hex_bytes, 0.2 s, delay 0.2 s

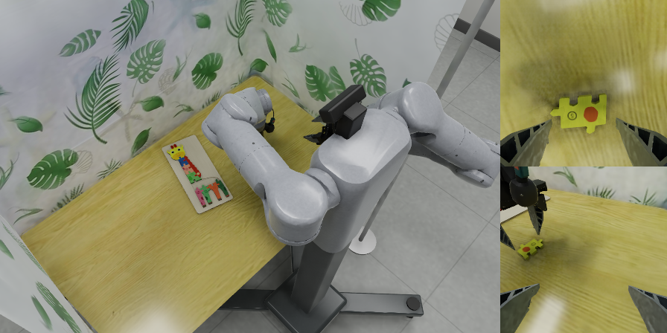R 211 1127 918, -74 57 36, 44 0 90, 78. L 10 1210 871, 0 100 -1, 46 -1 -89, 59. Camera 1245, 0 83 56, 100 0 0

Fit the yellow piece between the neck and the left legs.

80080080080080080000080680A8507F980D7F53CD
